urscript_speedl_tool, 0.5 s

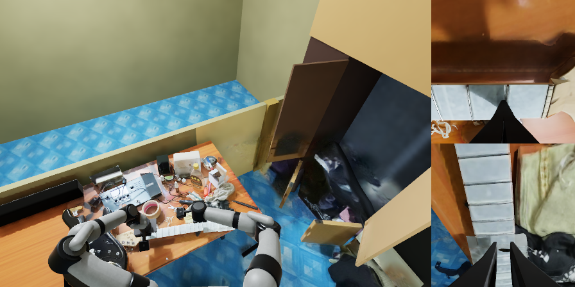R -69 1104 488, 0 100 -3, -10 3 99, 13. L -323 1132 428, 0 100 1, -99 0 -17, 0. Camera 1179, 1 73 68, 100 -1 0

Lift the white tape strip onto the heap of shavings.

speedl(in_tool([0.000, 0.000, 0.000, 0.00, 0.00, 0.00]), a=5) # right
rq_move(233) # right
speedl(in_tool([-0.002, 0.000, -0.004, 0.00, -0.01, 0.01]), a=5) # left
rq_move(255) # left
